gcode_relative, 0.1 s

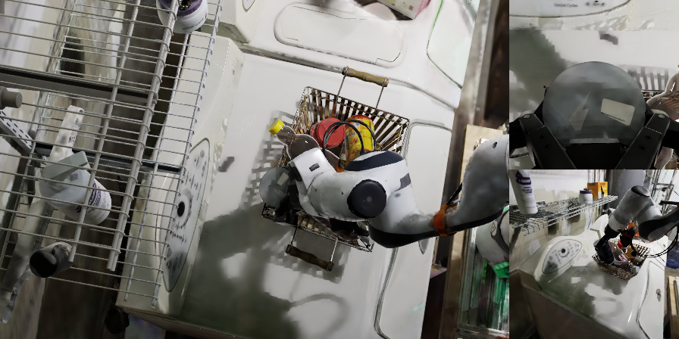R 565 40 151, 47 -19 -86, -10 -98 17, 84. Camera 541 416 1602, 5 -27 -96, -98 -20 0

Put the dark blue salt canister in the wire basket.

G91 G1 X0.0 Y0.0 Z0.0 A0.0 B0.0 C0.0 S88.8
